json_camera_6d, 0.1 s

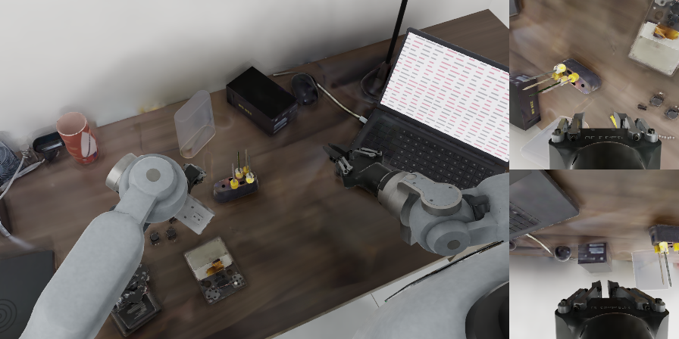R 148 -43 1003, -50 -42 76, -83 47 -29, 11. L -122 37 1003, 9 2 100, -59 81 4, 47. Camera 971, 0 -53 -85
{"right": {"position": [0.148, -0.043, 1.003], "rotation": [0.236, 0.777, 0.584, -0.834, 0.470, -0.288], "gripper": 0.011}, "left": {"position": [-0.122, 0.037, 1.003], "rotation": [0.803, 0.590, -0.086, -0.589, 0.807, 0.037], "gripper": 0.047}}

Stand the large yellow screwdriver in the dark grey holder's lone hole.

{"right": {"position": [0.148, -0.043, 1.003], "rotation": [0.235, 0.777, 0.584, -0.834, 0.470, -0.289], "gripper": 0.012}, "left": {"position": [-0.180, 0.026, 1.022], "rotation": [0.898, 0.373, -0.234, -0.399, 0.914, -0.073], "gripper": 0.048}}
